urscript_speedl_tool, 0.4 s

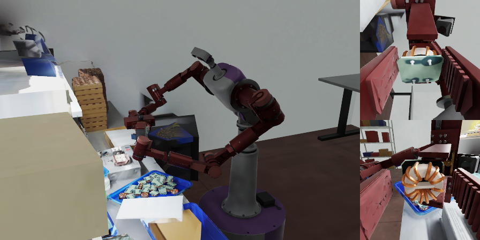R -191 677 1722, 34 -1 -94, -94 1 -34, 49. L -194 679 1694, -2 -2 100, 0 -100 -2, 35. Base. Head 0 55. Camera 873, 0 34 94, 100 0 0

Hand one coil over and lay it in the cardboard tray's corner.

speedl(in_tool([0.002, 0.000, 0.008, 0.00, 0.00, 0.00]), a=5) # right
rq_move(184) # right
speedl(in_tool([-0.002, 0.000, 0.000, 0.00, -0.01, 0.00]), a=5) # left
rq_move(187) # left
set_base([0.000, 0.000, 0.000])
set_head([0.00, 0.00])
